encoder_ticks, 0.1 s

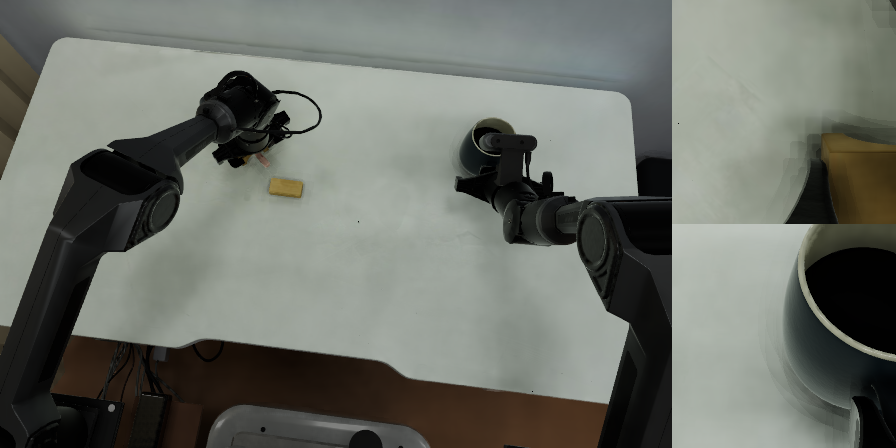R joints 6 139 -61 7 -26 -4, 478 -254 62, 67 3 -74, 5 -100 0, 18. L joints -18 157 -119 18 52 -73, 495 175 21, 15 18 -97, 68 -74 -3, 58. Camera 81 -30 848, 33 4 -94, 12 -99 0
2121,3631,1359,2129,1749,1998,18,1839,3832,697,2258,2641,1215,58

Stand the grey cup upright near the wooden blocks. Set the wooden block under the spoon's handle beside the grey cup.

2120,3598,1372,2134,1768,1993,0,1839,3805,711,2256,2651,1218,18
